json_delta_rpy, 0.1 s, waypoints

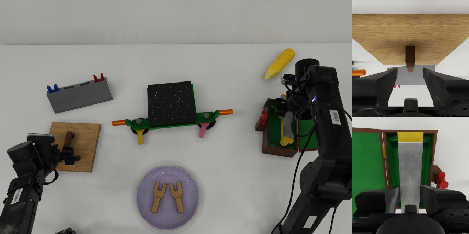R 392 -361 106, 10 -2 -100, 16 99 0, 32. L 308 370 64, 73 -4 -68, 5 100 0, 46. Camera -18 -20 885, 47 2 -88, 1 -100 -2

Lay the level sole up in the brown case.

{"right": {"position": {"x": 2.3, "y": -1.0, "z": -17.3}, "rotation": {"roll": -0.1, "pitch": -0.4, "yaw": -0.6}, "grip": 0.01}, "left": {"position": {"x": 0.0, "y": 0.9, "z": -0.4}, "rotation": {"roll": 0.0, "pitch": 0.1, "yaw": 0.4}, "grip": 0.52}}
